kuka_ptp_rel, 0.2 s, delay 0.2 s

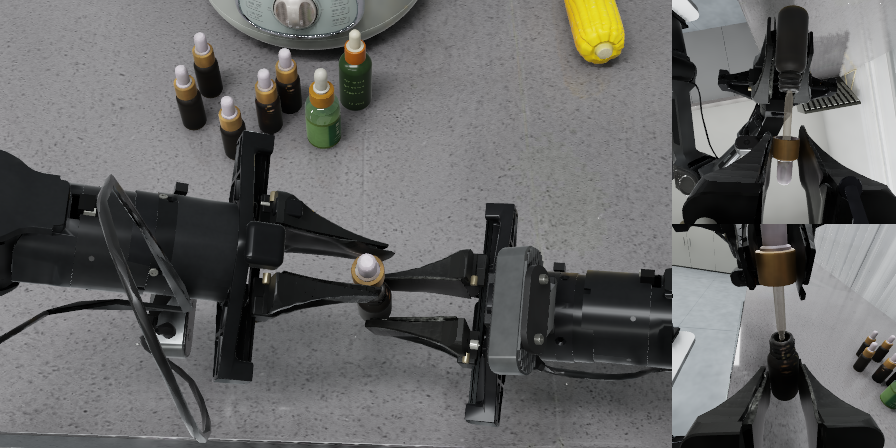R joints 10 87 -47 -87 -63 47, 277 -29 140, 18 95 -25, 97 -12 22, 21. L joints -23 85 -69 -76 63 -73, 259 -10 219, 4 -95 -32, 97 -4 24, 19. Camera 11 -15 690, 51 4 -86, 3 -100 -2

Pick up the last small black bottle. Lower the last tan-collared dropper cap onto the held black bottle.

R: GRIP(11.0)
L: PTP_REL {A1 0.02, A2 0.42, A3 0.77, A4 -0.62, A5 -0.26, A6 1.32}
L: GRIP(6.0)
